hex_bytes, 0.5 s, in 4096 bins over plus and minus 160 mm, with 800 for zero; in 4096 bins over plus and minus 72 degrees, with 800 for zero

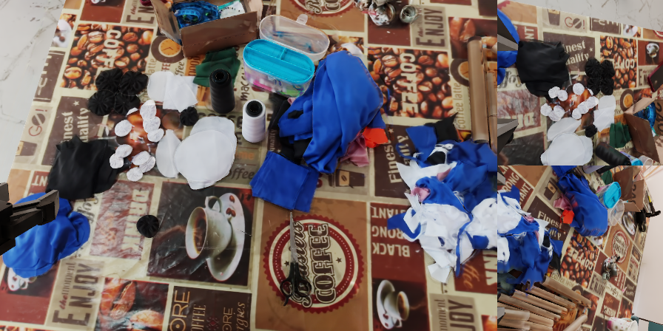R 437 495 106, -32 61 73, 92 1 39, 107. L -303 526 149, 14 79 59, 99 -5 -16, 69. Camera 711, 0 94 35, 100 0 0

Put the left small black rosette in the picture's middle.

800800800800800800000752B51BA78965C26CD7E0
